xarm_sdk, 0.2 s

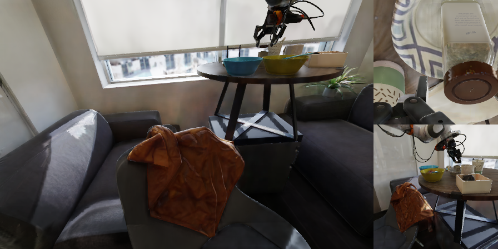R 760 -313 108, 37 -24 -90, 56 83 1, 68. Camera 178 525 147, 77 -42 -48, -51 -86 -6
arm.set_servo_cartesian([759.8, -312.6, 108.1, 179.4, 26.5, 145.7])
arm.set_gripper_position(684)

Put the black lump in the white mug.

arm.set_servo_cartesian([719.7, -322.7, 142.6, 177.4, 22.2, 141.9])
arm.set_gripper_position(542)
